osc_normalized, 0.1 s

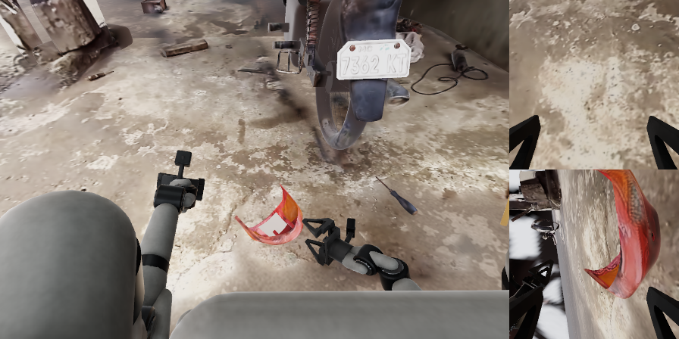R 452 -100 123, 69 66 -29, -21 -20 -96, 89. L 596 289 181, 75 13 -65, -1 -98 -21, 89. Base. Camera 63 61 799, 70 0 -72, 0 -100 0

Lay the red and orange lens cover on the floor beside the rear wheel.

done
